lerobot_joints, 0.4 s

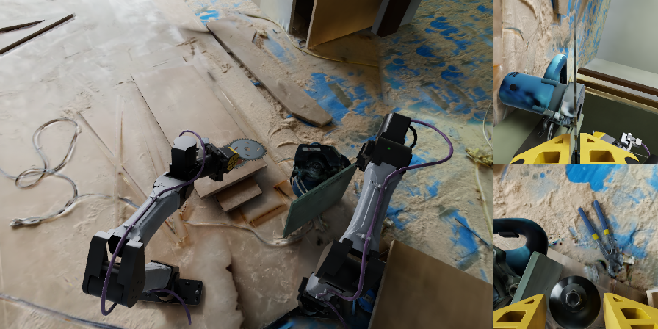R joints -22 86 98 -69 5 6, 325 -355 270, 47 -28 -84, -50 -87 1, 35. L joints -11 72 45 6 38 -88, 350 41 234, 61 -74 -29, 33 -9 94, 2. Camera -166 -29 956, 56 4 -83, 8 -100 1
{"right_j1.pos": -21.8, "right_j2.pos": 85.8, "right_j3.pos": 97.9, "right_j4.pos": -69.3, "right_j5.pos": 4.8, "right_j6.pos": 6.2, "right_grip.pos": 38, "left_j1.pos": -10.9, "left_j2.pos": 72.4, "left_j3.pos": 45.3, "left_j4.pos": 5.7, "left_j5.pos": 37.7, "left_j6.pos": -87.8, "left_grip.pos": 2}

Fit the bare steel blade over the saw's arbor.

{"right_j1.pos": -21.8, "right_j2.pos": 85.8, "right_j3.pos": 97.9, "right_j4.pos": -69.3, "right_j5.pos": 4.8, "right_j6.pos": 6.2, "right_grip.pos": 33, "left_j1.pos": -21.2, "left_j2.pos": 68.4, "left_j3.pos": 46.7, "left_j4.pos": 3.4, "left_j5.pos": 33.9, "left_j6.pos": -94.1, "left_grip.pos": 0}
